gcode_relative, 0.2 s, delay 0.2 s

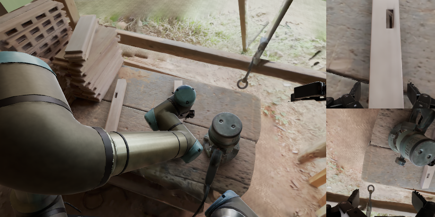R 369 -368 418, 47 -1 -88, 3 100 1, 87. L 533 -47 29, 31 1 -95, 3 -100 0, 79. Camera 75 -2 761, 57 4 -82, 7 -100 0

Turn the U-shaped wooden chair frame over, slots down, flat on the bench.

T2 G91 G1 X0.0 Y-0.3 Z2.0 A0.0 B0.0 C0.0 S32.1
